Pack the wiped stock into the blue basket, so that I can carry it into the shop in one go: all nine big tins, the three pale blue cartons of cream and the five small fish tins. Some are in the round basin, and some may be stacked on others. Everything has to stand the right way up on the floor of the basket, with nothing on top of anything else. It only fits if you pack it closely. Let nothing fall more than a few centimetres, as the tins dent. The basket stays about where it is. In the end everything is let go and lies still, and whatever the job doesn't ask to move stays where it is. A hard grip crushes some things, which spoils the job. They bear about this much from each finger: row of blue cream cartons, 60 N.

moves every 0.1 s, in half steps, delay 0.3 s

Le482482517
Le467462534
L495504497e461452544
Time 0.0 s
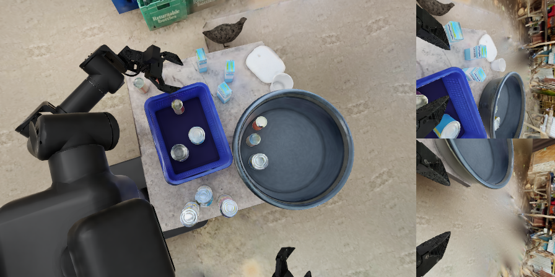C582 R595727170569559542553499415094e467687145 L481729343580560496493502400095e383670275

L493506496e465450544
L493506496e470448547
L495506497e475448548
L497504498
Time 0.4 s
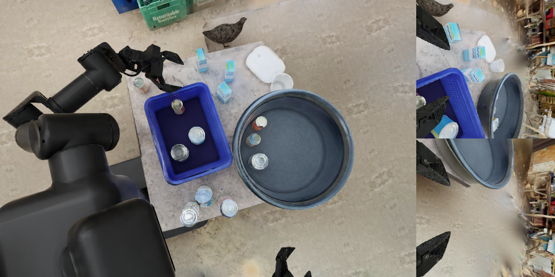C582 R595727170569559542553499415094e467687145 L482728343581559496494502400095e379665280

L497504498
hold
hold
hold
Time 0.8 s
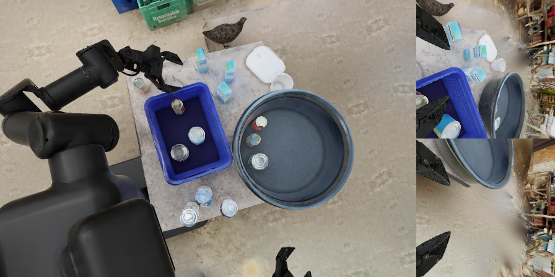C582 R595727170569559542553499415094e467687145 L481729343580560495493502400095e375658287

hold
hold
hold
hold
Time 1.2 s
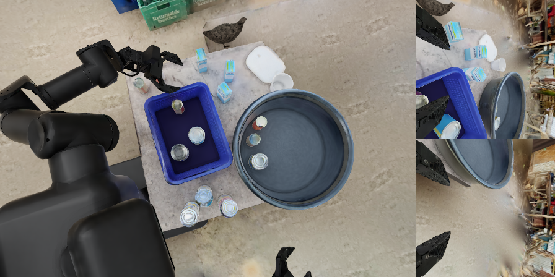C582 R595727170569559542553499415094e467687145 L481729343580560496493502400095e374657288

hold
Le492478521
Le489458540
L497504498e488446549
L498504496e492444554
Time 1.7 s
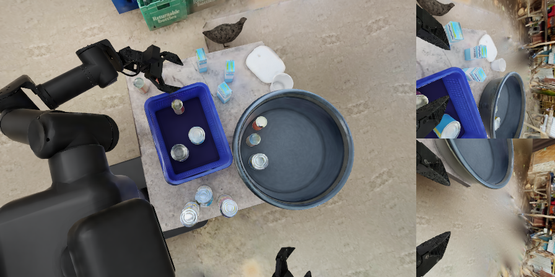C582 R595727170569559542553499415094e467687145 L482729343580559496494502400095e374655289

Le496438559
Le500442557
hold
hold
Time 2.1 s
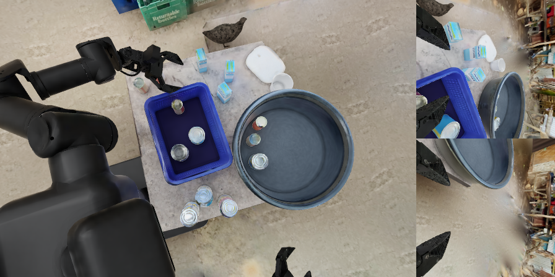C582 R595727170569559542553499415094e467687145 L482729343580560496493502400095e372648296

L503498502
hold
hold
hold
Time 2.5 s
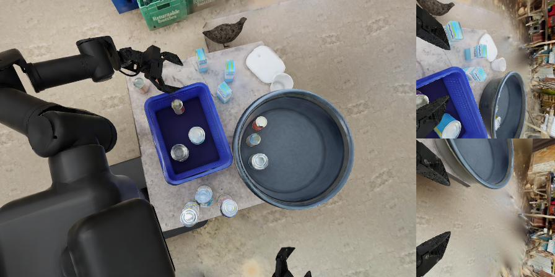C582 R595727170569559542553499415094e467687145 L481729343580560495493502400095e372643301

hold
hold
hold
hold
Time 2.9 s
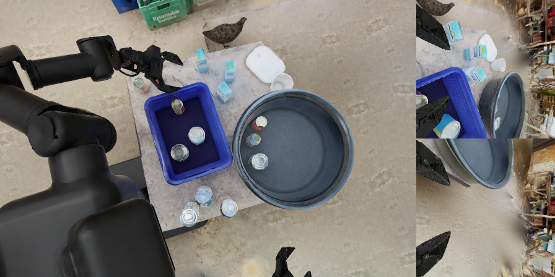C582 R595727170569559542553499415094e467687145 L481729343580560496493502400095e372641303

Le503478521
Le509458541
L495504497e515450552
L495504497e521448553
L498502499e527446558
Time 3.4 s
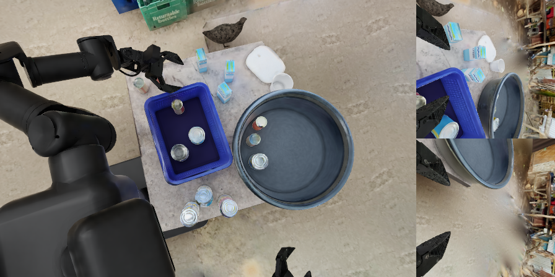C582 R595727170569559542553499415094e467687145 L482728343581559496494502400095e373639305

Le536444563
hold
L498504499
hold
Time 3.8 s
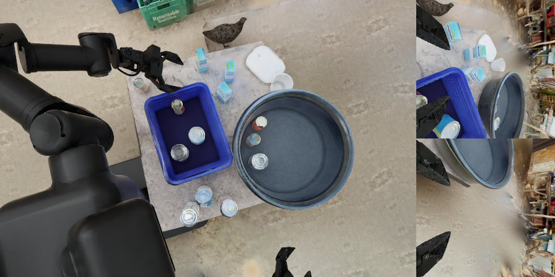C582 R595727170569559542553499415094e467687145 L482729343580560496493502400095e376631313

L505498503
hold
hold
hold
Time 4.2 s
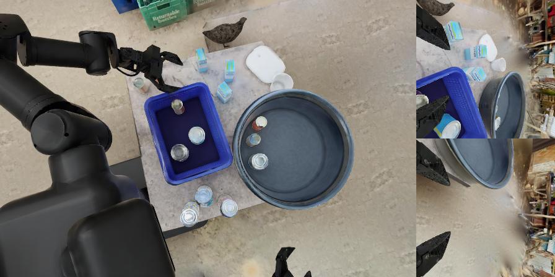C582 R595727170569559542553499415094e467687145 L481729343580560495493502400095e378628317

hold
hold
hold
hold
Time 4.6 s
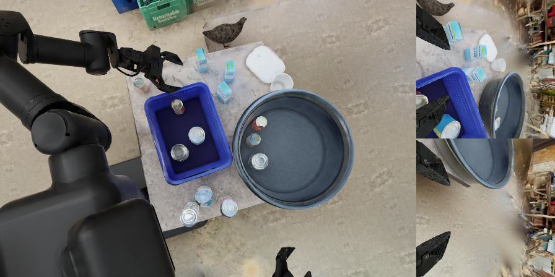C582 R595727170569559542553499415094e467687145 L481729343580560496493502400095e379627318

L499494490498508503500
L497490479497514505500
L497494463500524507500
L492504450501530510500
L493510444502534511500
L491514442504534512500
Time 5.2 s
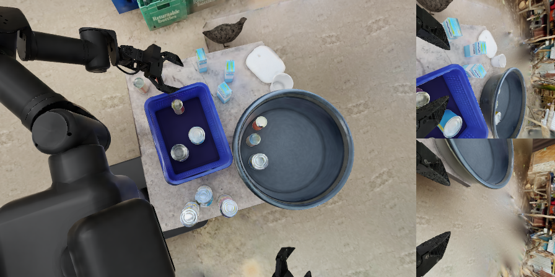C582 R595727170569559542553499415094e467687145 L481728340578562489486500401095e379625320

L492514441504534512500
L492514441504536512500
L492516441505536510500
L492518441506536509500
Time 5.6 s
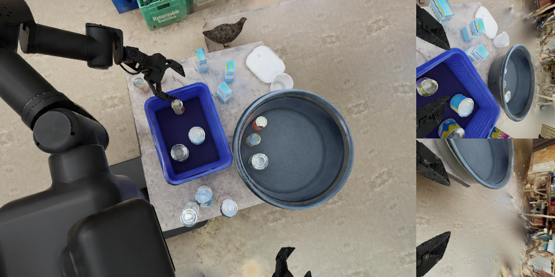C582 R595727170569559542553499415094e467687145 L479730328568568473463500407095e383622323

L490520441506536509500
L491518442508536510500
L493518444508536510500
L495516440506536509500
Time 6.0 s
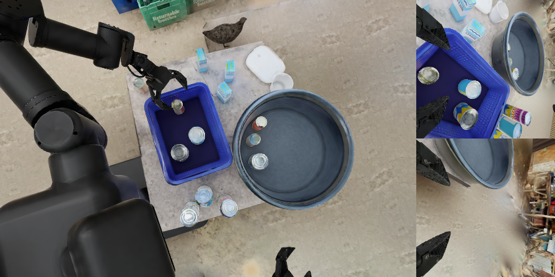C582 R595727170569559542553499415094e467687145 L477734316554574460441500419095e388620328

L492520441509536508500
L492520441510536506500
L492518441508534505500
L491520442508534505500
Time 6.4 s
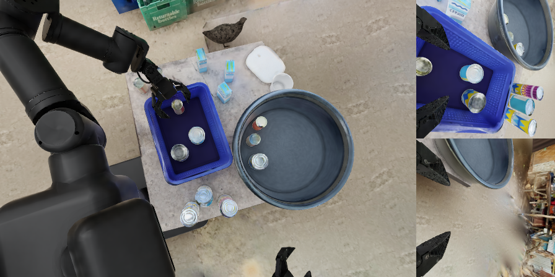C582 R595727170569559542553499415094e467687145 L475738305538580453422500437095e395620333

L491522442510536506500
L491522440510536506500
L491520440510536504500
L490522441511538502500
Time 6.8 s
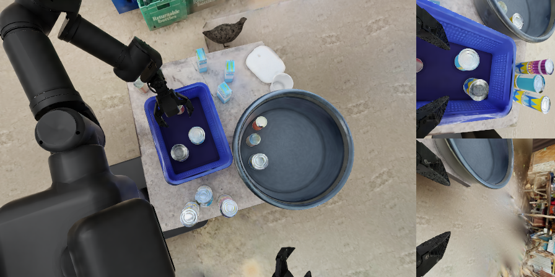C582 R595727170569559542553499415094e467687145 L474743294523585452409500458095e404622337

L490522441511536502500
L491522440511536502500
L493512462506522502500
L494510468506520502500
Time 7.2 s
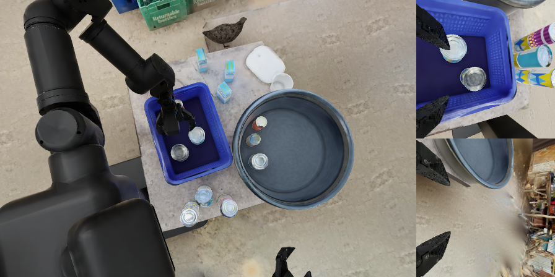C582 R595727170569559542553499415094e467687145 L472747283508589455401500483095e417624341

L492516471509522501500
L494514461506522499500
L495510478503512499500
L495508485503510499500
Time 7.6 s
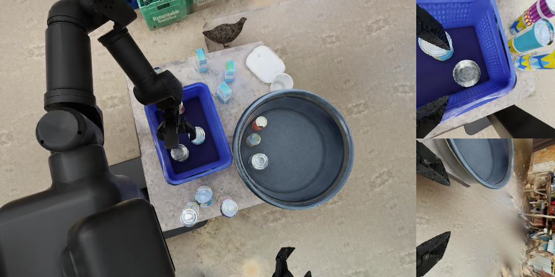C582 R595727170569559542553499415094e467687145 L471751275500592460400500501095e430627342

L497510486504512500500
L496510483504512500500
L499508487503510499500
L499506490503508499500
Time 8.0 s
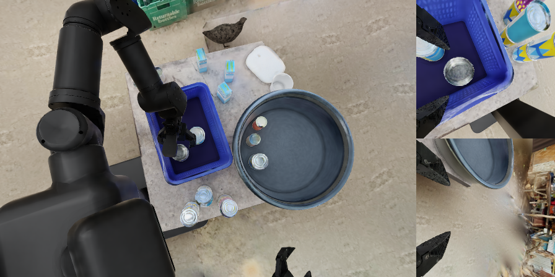C582 R595727170569559542553499415094e467687145 L470753271497592462400500509095e437629342

L499506490503506499500
L499506490503508499500
L499506490503508499500
L500504493
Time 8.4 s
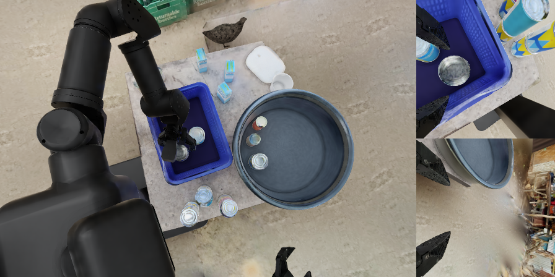C582 R595727170569559542553499415094e467687145 L469755268494593465401500517095e444631341

hold
hold
hold
hold
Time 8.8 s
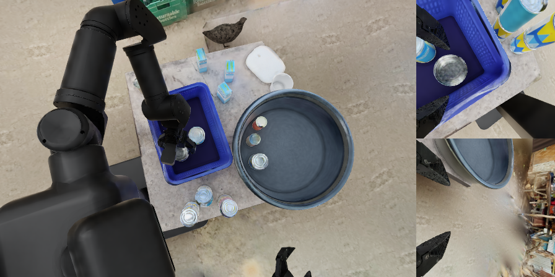C582 R595727170569559542553499415094e467687145 L469756267492594466402499521095e447632340

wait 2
L503512499
L506520499
L504518498
L501514498
L498514499
L498514499
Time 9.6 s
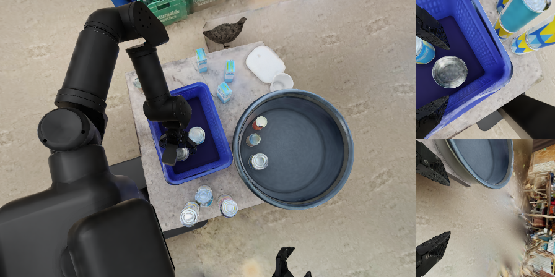C582 R595727170569559542553499415094e467687145 L470758267493594467402500521095e448633340

L498512499
L498508499
L498508499
L500510500
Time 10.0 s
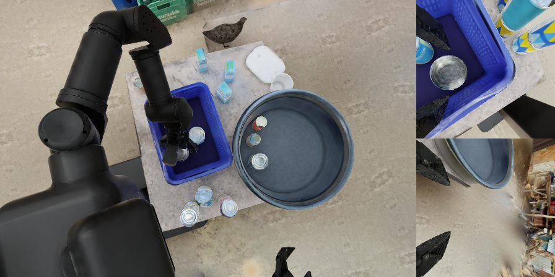C582 R595727170569559542553499415094e467687145 L470761266493594467402500521095e450635339

L500506500500500500460
L499500502500500500460
L500498500500500500460
L499498502500500500460
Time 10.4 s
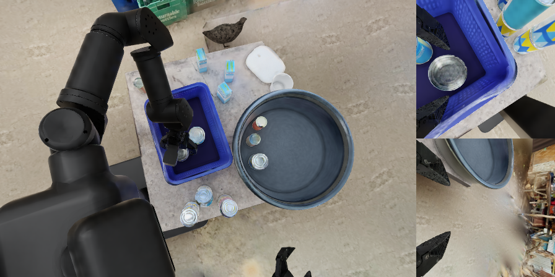C582 R595727170569559542553499415094e467687145 L470762266493594467402500521094e451636338

L499500502500500500460
L500500500500500500460
L500500500500500500460
L498496503
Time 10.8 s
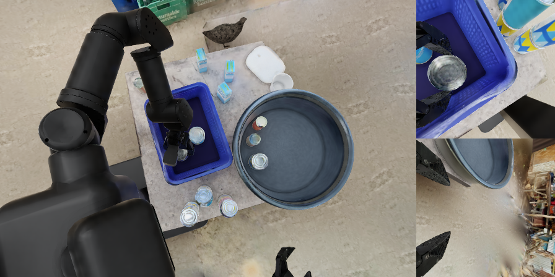C582 R595727170569559542553499415094e467687145 L470762266493594467402500521072e451636338

L497492505499502502490
L494490513499504502490
L494490517498506499490
L486492529501506498490
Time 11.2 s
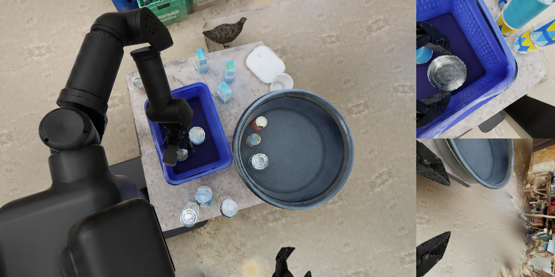C582 R595727170569559542553499415094e467687145 L470762267492594467402500521072e451635339

L483492534500508500490
L480492539500510500490
L481494545500510500490
L478496550500510500490
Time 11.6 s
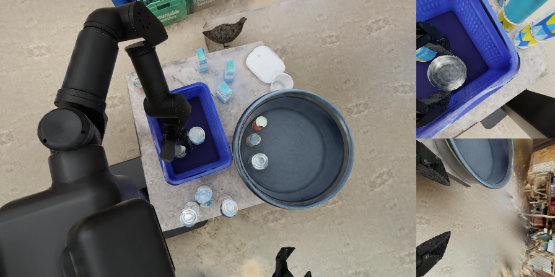C582 R595727170569559542553499415094e467687145 L467760271491594467404500526072e447633340

L477498552500510500490
L475498555502510501490
L475500555502512501490
L477500554501512498490
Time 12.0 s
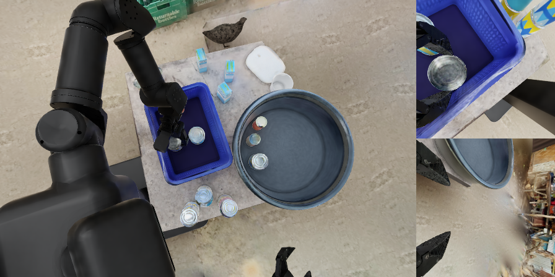C582 R595727170569559542553499415094e467687145 L462759279488594467406500534072e440629342

L477502554501510498490
L475502551500510500490
L478502545500510500490
L488502530
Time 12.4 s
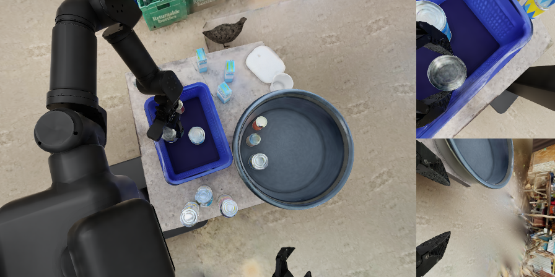C582 R595727170569559542553499415094e467687145 L457759289485594469410500543072e433626343

L492504523500504500490
L491502522500506500490
L489504524
L494502513
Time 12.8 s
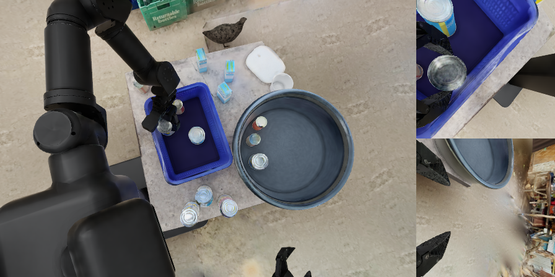C582 R595727170569559542553499415094e467687145 L453760297484594470412500548072e428625343

L494502510500502500490
L495502511
L495504511500504500490
L495504511
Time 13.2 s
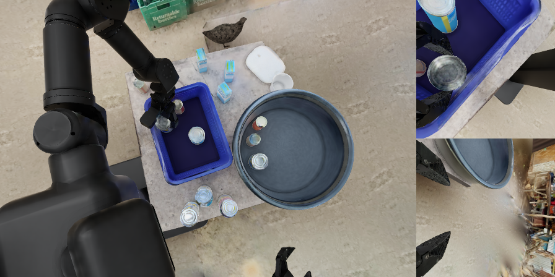C582 R595727170569559542553499415094e467687145 L451761300483594471413500550072e428625343

L497502505
L497502505
L497504505499502502490
L498504503499502502515
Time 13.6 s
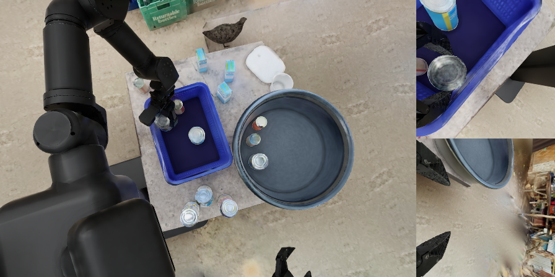C582 R595727170569559542553499415094e467687145 L451761302482594471415500552072e428625343

L498504499500502500515
L497502498500500500513
L498500499500500500507
hold
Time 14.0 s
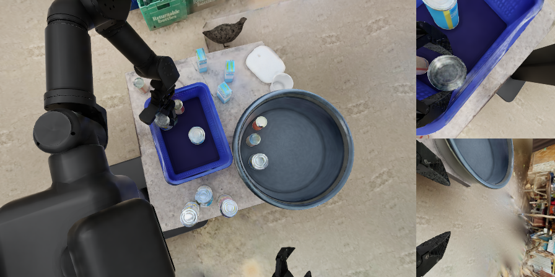C582 R595727170569559542553499415094e467687145 L450762303482594471415500553075e429625343

hold
hold
L499490502
L499480502
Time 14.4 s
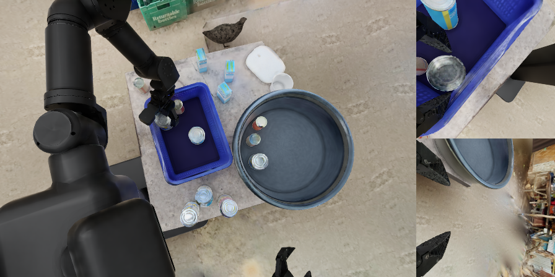C582 R595727170569559542553499415094e467687145 L450762303482594471415500553086e428625343

L503462499
L506448499
L505444508499486497500
L503444518499472497500
L490456534499464497487
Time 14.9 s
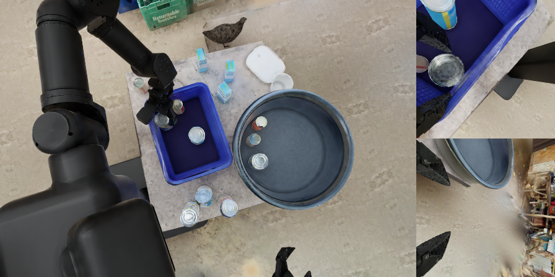C582 R595727170569559542553499415094e467687145 L449757303480594471415499553086e420624341

L486466545500462496487
L475478555501460498489
L467484555500460500495
L464490560502460501500
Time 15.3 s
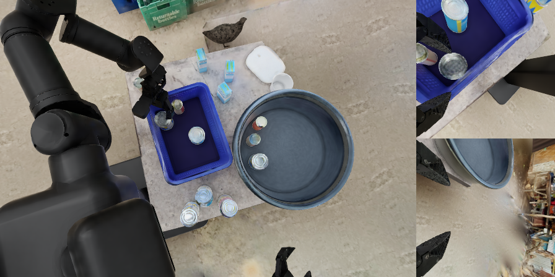C582 R595727170569559542553499415094e467687145 L447748306485594468408499540084e401625335

L463494559502460501500
L463498559502462501500
L463500559500462500500
L463502559500462500500
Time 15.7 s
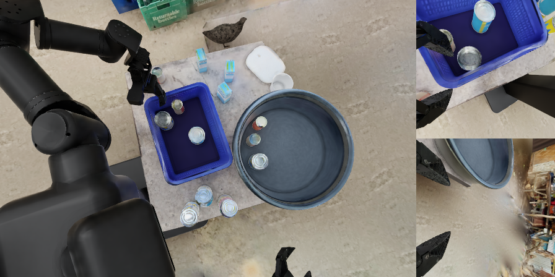C582 R595727170569559542553499415094e467687145 L441744318497594465400500509073e386625326

L461506558502460501500
L462508556502460501500
L463512559500462500500
L476508537500478500500
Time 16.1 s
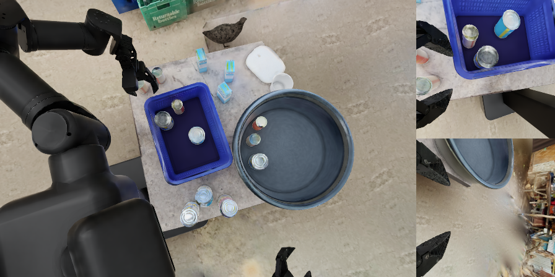C582 R595727170569559542553499415094e467687145 L434744330506594466402500482073e381624321

L481512530502480501500
L484514530500476500500
L477514533500476500500
L487508520500486500500
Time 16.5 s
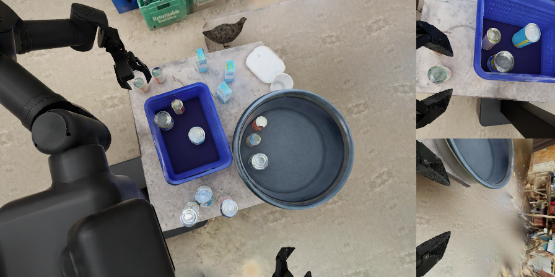C582 R595727170569559542553499415094e467687145 L428746339513594468408500462073e379625319

L491512514500488500500
L495516511500488500500
L493516512500488500500
L496512510500490500500
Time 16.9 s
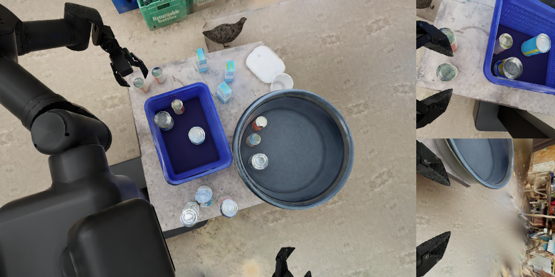C582 R595727170569559542553499415094e467687145 L425748344517594470414500450073e379627318

L496510510500492500500
L499510509500492500500
L499510509500492500500
L499510509501494498500
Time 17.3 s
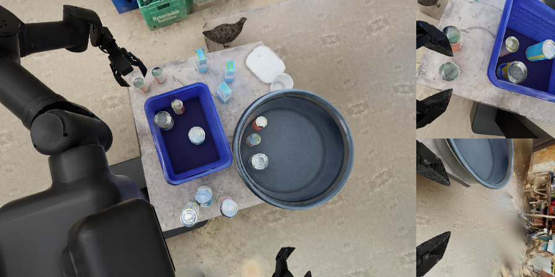C582 R595727170569559542553499415094e467687145 L424751345519594471418499443073e379628318

L497506508503496499500
L501502503
hold
hold
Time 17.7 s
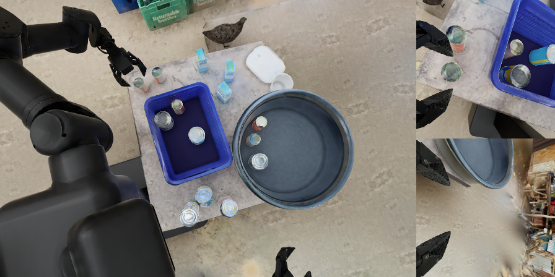C582 R595727170569559542553499415094e467687145 L423753347521594472420500439073e379629318

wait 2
L497514501
L497524501
L500522500
L506518502
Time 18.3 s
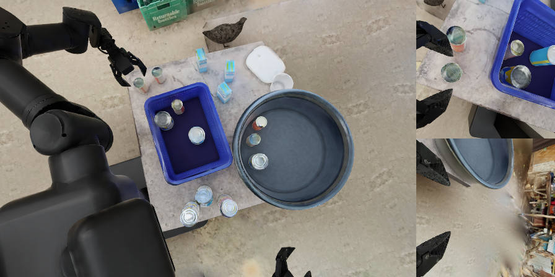C582 R595727170569559542553499415094e467687145 L423753347521594473421500439073e379630318

L504516500
L504514500
L503512502
L504510500
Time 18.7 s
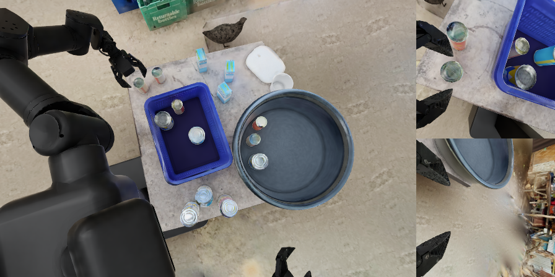C582 R595727170569559542553499415094e467687145 L422757347521594473421500439073e381632319

L504510500
L504510500
L504506500
L503502499498500499460
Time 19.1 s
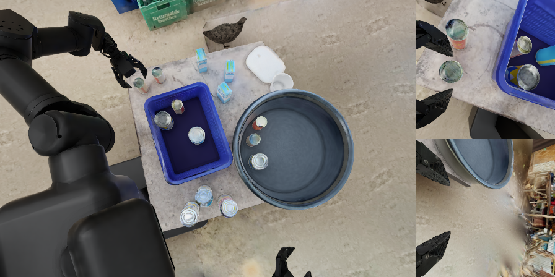C582 R595727170569559542553499415094e467687145 L422760347521594473421500439073e382634320

L503498502498500499460
L503498502500500500460
L504498500500500500460
L503498499500500500460
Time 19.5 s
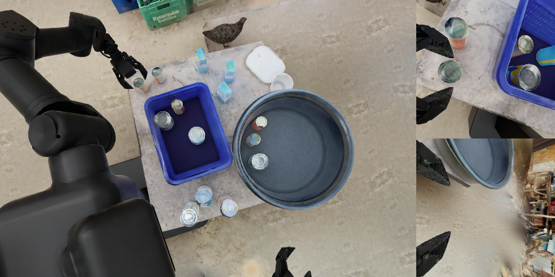C582 R595727170569559542553499415094e467687145 L422761347521594473421500438058e383635320

L502498501500500500460
hold
L502476501
L500454500
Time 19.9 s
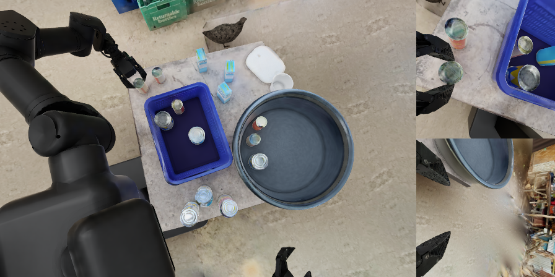C582 R595727170569559542553499415094e467687145 L423761347521594473421500438049e382634320

L501428498
L500410493500496500490
L514400485500494500490
L520398475502492501490
L538410462501494498490
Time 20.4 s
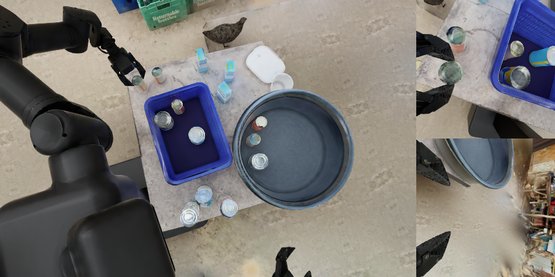C582 R595727170569559542553499415094e467687145 L424750347521594472421500438049e379628318

L546422453500494500490
L547444452
L546460453501498498490
L543474454500496500490
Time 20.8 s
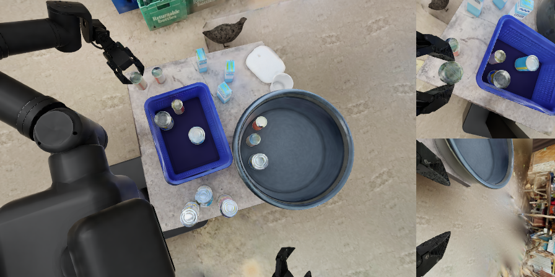C582 R595727170569559542553499415094e467687145 L429732341522594474425499434050e371617310

L544478452
L547484452501496498490
L547488452
L548492450500496500490
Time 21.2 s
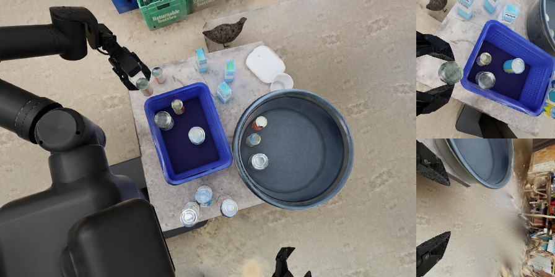C582 R595727170569559542553499415094e467687145 L439724332523594474427499432050e369612306

L549496448
L552500448498498499490
L552502448
L552506448499498497490
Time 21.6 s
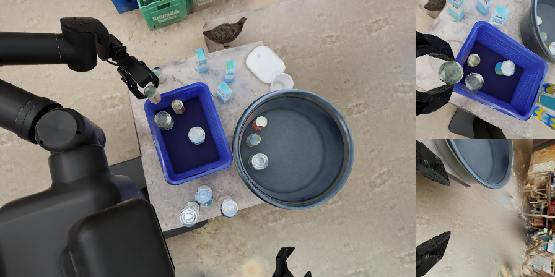C582 R595727170569559542553499415094e467687145 L448722323523594476429500429050e369612307

L552508448499498497490
L531504465
L528504470498500499490
L529508473
